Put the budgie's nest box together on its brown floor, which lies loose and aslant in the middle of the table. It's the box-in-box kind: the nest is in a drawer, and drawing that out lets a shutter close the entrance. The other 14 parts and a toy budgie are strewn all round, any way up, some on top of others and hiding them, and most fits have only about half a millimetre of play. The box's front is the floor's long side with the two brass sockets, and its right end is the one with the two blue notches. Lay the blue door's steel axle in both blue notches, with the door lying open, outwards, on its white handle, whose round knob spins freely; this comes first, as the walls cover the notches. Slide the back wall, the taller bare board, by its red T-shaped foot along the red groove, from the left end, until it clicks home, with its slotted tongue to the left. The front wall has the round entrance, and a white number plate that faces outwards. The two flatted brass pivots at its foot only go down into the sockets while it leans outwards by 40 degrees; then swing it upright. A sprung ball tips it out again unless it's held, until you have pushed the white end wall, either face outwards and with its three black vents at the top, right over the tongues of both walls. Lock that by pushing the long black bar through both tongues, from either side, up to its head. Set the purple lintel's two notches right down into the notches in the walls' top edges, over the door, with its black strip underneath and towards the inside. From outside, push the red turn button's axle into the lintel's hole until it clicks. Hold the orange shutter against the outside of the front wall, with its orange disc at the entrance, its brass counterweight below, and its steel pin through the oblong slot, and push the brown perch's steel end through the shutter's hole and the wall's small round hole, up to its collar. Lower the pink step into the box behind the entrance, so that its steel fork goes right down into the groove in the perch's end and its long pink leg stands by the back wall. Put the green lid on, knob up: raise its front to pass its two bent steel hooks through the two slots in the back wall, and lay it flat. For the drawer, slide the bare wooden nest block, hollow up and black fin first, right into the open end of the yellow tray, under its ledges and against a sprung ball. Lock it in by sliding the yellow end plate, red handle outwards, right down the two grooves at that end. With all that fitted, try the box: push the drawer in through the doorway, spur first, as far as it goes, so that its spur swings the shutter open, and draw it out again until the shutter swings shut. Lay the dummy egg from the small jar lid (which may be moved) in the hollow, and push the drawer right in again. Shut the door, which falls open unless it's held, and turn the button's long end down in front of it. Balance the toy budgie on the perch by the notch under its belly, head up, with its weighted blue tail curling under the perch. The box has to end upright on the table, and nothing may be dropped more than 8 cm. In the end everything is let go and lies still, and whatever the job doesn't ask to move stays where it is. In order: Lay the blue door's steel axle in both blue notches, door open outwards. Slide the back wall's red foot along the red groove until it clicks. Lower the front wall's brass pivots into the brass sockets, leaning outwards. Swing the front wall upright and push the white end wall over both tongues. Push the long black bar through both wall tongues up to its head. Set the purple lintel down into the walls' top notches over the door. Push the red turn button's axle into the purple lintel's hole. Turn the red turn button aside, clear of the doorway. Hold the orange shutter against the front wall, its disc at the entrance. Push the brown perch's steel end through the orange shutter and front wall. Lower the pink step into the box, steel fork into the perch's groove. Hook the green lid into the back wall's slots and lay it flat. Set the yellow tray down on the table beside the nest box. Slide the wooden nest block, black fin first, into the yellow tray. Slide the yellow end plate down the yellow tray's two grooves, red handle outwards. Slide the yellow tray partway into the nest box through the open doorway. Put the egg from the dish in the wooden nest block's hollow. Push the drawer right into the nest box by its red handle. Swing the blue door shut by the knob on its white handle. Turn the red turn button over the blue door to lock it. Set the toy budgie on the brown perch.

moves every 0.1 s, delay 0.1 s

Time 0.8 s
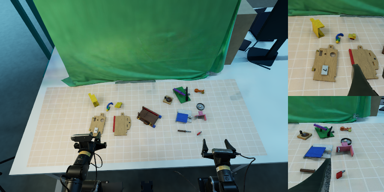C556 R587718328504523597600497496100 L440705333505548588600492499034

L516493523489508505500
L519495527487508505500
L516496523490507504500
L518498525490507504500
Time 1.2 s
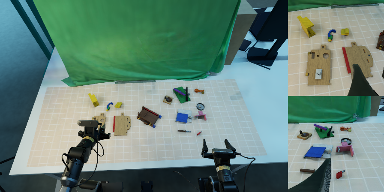C556 R587718328504523597600497496100 L445702340510559580600495492034

L522501528489508504500
L520501525490508504500
L522505525490508504500
L524509527489509505500
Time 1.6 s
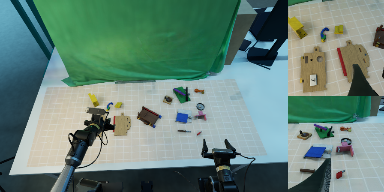C556 R587718328504523597600497496100 L451703350513570570599498484034

L523507524491508504500
L524510524491508504500
L527513524490508504500
L526513522491507503500
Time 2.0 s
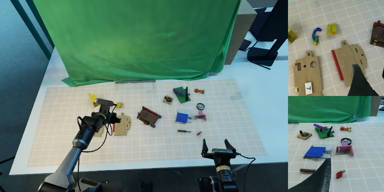C556 R587718328504523597600497496100 L458706359515578561597500476034

L527517521490507504500
L528520521490508504500
L527520520491508504500
L527523518491508504500
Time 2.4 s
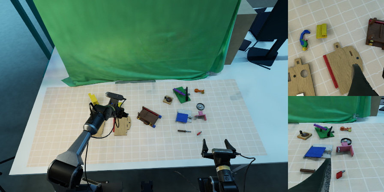C556 R587718328504523597600497496100 L466712367516585550595500468034

L528525517491508504500
L528525516492507504500
L529528514492507504500
L529530512492507503500
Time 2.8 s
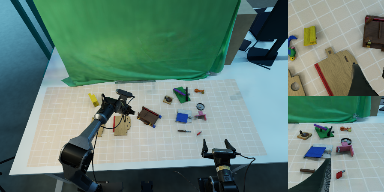C556 R587718328504523597600497496100 L474720373516590540592501461034

L527531512492507504500
L518521507494505503500
L516518505495505502500
L515517504496504502500
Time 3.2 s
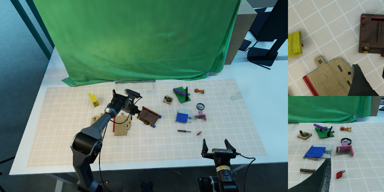C556 R587718328504523597600497496100 L480729377515593532590501456034

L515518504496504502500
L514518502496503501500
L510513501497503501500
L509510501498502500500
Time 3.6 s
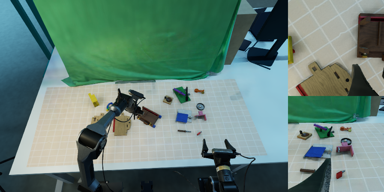C556 R587718328504523597600497496100 L484735379514595528588501453034

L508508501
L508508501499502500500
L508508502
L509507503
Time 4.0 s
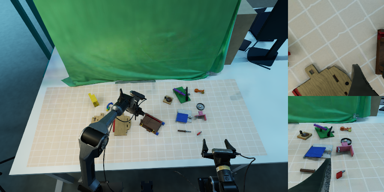C556 R587718328504523597600497496100 L485738379513596525587501452034

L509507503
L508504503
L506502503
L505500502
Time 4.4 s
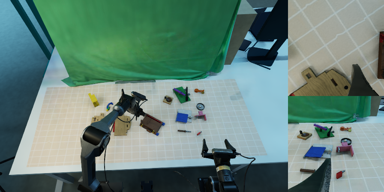C556 R587718328504523597600497496100 L486741379513596525587501451034

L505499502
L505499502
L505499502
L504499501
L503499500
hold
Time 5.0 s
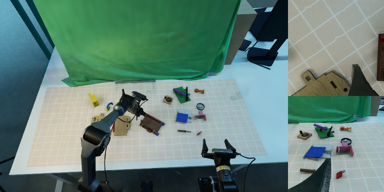C556 R587718328504523597600497496100 L487741380514596526587501451034

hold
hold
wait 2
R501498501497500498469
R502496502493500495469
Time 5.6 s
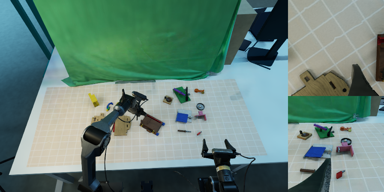C556 R587718328504523597600497496100 L487741380514596526587501450034

R503492505488499491483
R503487508485497487500
R502487511483495485500
R501488514482494484500
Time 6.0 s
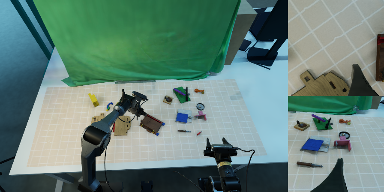C556 R587716329505536593599488499070 L487741380514596526587501450034

R499490516481492485500
R498491518481491486500
R497493520481490486500
R495495521481488488500
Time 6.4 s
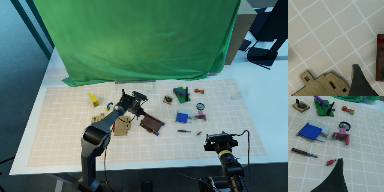C556 R587713334505554584596473511070 L487741380514596526587501450034

R493498523481487489500
R492500524481486491500
R492503526482485492500
R491505527483483493500
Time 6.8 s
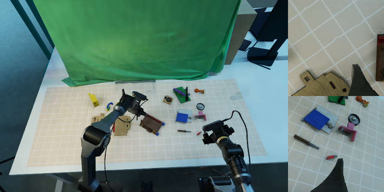C556 R584713342502570571588466532070 L487741380514596526587501450034

R489507528484482494500
R488509529484481495500
R488512530485481496500
R487515530485480498500
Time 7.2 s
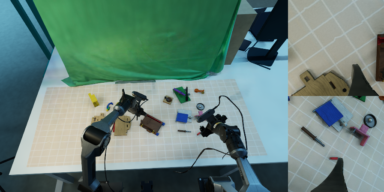C556 R580716351494583556577468555070 L487741380514596526587501450034

R486517530486479499500
R486519530487479500500
R485523529488478502500
R484526529489478503500
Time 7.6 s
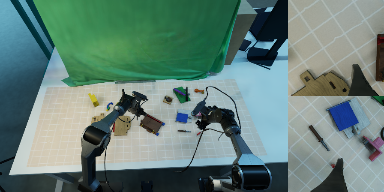C556 R575723361485591539561478576070 L487741380514596526587501450034

R489518519492485503500
R489519518494486503500
R488522519494485504500
R489520517495486504500
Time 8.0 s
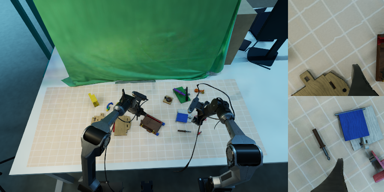C556 R571731368476594526546487588070 L487741380514596526587501450034

R489520514495488504500
R490518510496490504500
R491516510497491503500
R491514508498492503500
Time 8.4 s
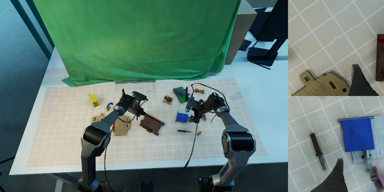C556 R567738373470594518535494593070 L487741380514596526587501450034

R493508505498494502500
R494507504499496502500
R495506503499497502500
R495507503500497501500
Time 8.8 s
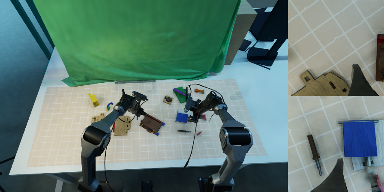C556 R566742374467593514530496595070 L487741380514596526587501450034

R495506504
R495506505500497501500
R495507505
R496505505
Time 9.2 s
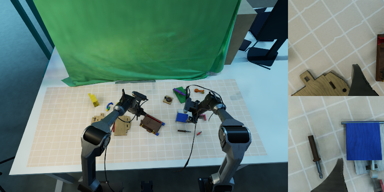C556 R565744374466593512528498596070 L487741380514596526587501450034

R497502504
R498499504
R498498504
R498498504
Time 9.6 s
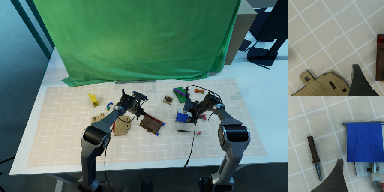C556 R564746374466593511527499596070 L487741380514596526587501450034

R498499503
hold
hold
hold
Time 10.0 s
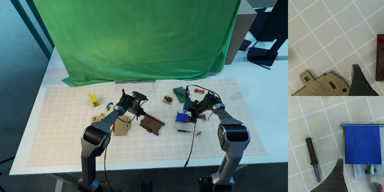C556 R564745375465593512527498596070 L487741380514596526587501450034

hold
R499505500502500499506
R498511500503500499506
R497517499504501499500
R497519498503501499500
R498515498
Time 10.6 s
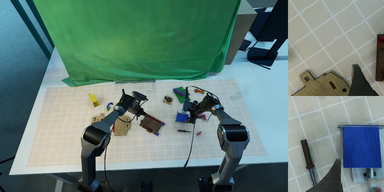C556 R563748376466593516527493596075 L487741380514596526587501450034

R498512498
R497511498
R497511498
R497511497
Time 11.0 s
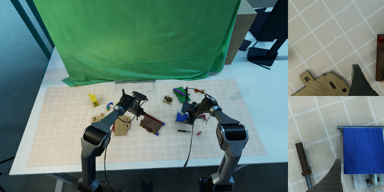C556 R562751377467593518527491596075 L487741380514596526587501450034

R497511497
R497511497
R498510497
R499507496
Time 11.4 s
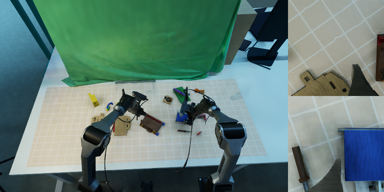C556 R561754377467593518527491596075 L487741380514596526587501450034

R500504496
R500503496
R500503496
R500503496
R500502496
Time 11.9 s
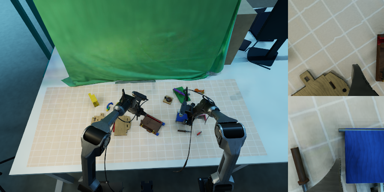C556 R561755377467593518527492596075 L487741380514596526587501450034

R500502498
R500501499
hold
hold
R501500500500500499460
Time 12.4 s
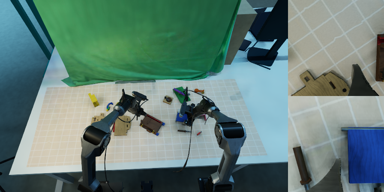C556 R561756376467593517527492596075 L487741380514596526587500450034

R501500500500500500460
R500500500500500500460
R501500500500500500460
R501500500500500500460
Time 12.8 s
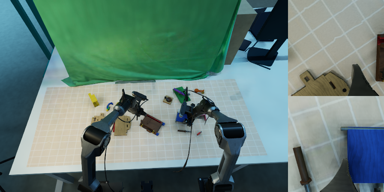C556 R561756376467593517527492596059 L487741380514596526587501450034

R501500500500500500460
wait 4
R500491499
R501483499
R500473500
R499465502500500501490
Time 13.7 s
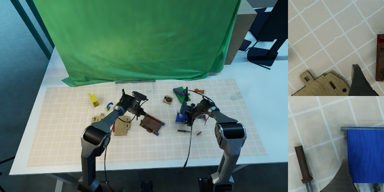C556 R561755376467593517527492596059 L487741380514596526587500450034

R499456504
R499450504
R500441500502502501490
R500434495504503501490
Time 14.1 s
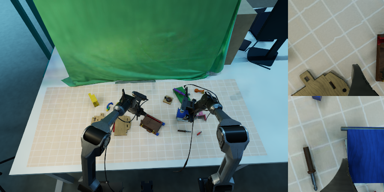C556 R560742377466593517526492596059 L487741380514596526587500450034

R501432486505505501490
R501433480506506501490
R498439469506507503490
R495443461507508504490
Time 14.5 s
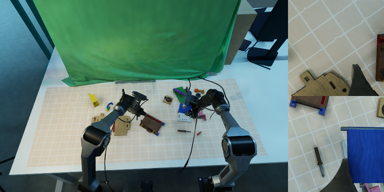C556 R560724374465591522530488595059 L487741380514596526587500450034

R488460458506509506490
R482474459504509508490
R482485468503507507490
R475497481502507508490
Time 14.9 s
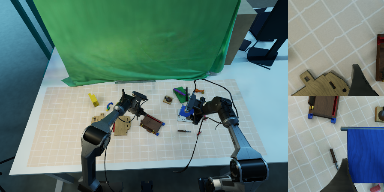C556 R558709361463588531538484591059 L487741380514596526587500450034

R468507491502506508490
R464513495501506509490
R465517499500506508490
R466519502500505508490
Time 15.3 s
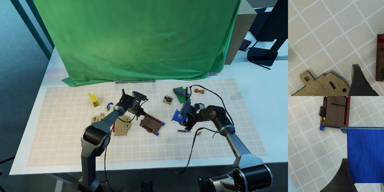C556 R548713354458585533544487589059 L487741380514596526587500450034

R466522504500504507490
R470529504499504506490
R474533503499503505490
R477534503499503504490
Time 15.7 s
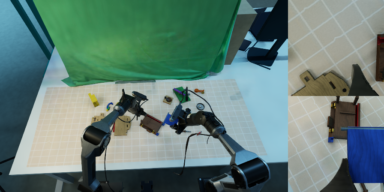C556 R537722353454583532547492588059 L487741380514596526587500450034

R482536503500503502490
R487538503501503500490
R492532504501503500490
R497529504501503499490
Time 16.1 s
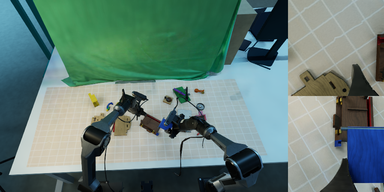C556 R532735352454583531549495587059 L487741380514596526587500450034

R499526503502503498490
R500521503502502498490
R501518502501502498490
R501515503
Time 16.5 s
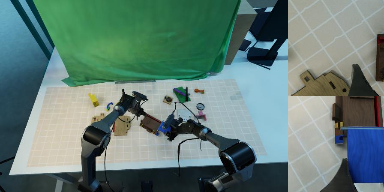C556 R532744352457584533551493586059 L487741380514596526587500450034

R501513502501501498490
R500509502
R500507502
R501507501501501499490
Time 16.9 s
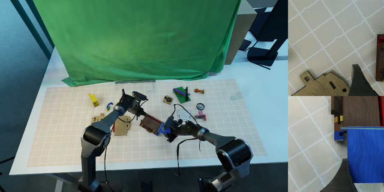C556 R532749352459585533552492585059 L487741380514596526587500450034

R501508501500501498490
R501508501
R501507501
R500504501
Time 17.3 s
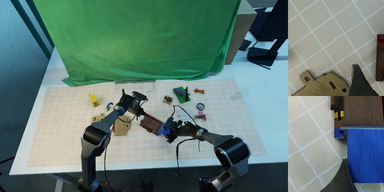C556 R533752352460586533552492585059 L487741380514596526587500450034

R500501502
hold
hold
hold
